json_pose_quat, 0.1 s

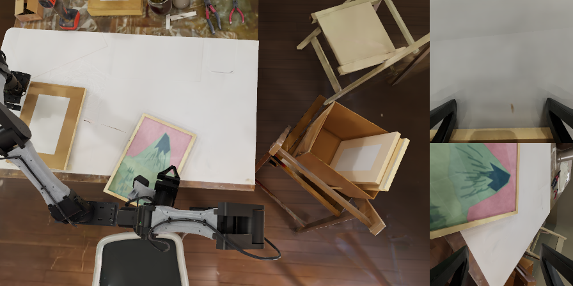R 124 -66 121, 75 -3 -67, 64 -22 73, 76. L 420 561 14, 3 33 -94, 100 -8 0, 98. Camera 20 -223 1039, 24 2 -97, 6 -100 -1
{"right": {"position": [0.124, -0.066, 0.121], "rotation": [0.267, 0.717, 0.564, 0.309], "gripper": 0.076}, "left": {"position": [0.420, 0.561, 0.014], "rotation": [0.115, -0.725, -0.667, -0.125], "gripper": 0.098}}

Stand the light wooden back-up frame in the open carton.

{"right": {"position": [0.088, -0.043, 0.119], "rotation": [0.245, 0.718, 0.551, 0.348], "gripper": 0.077}}
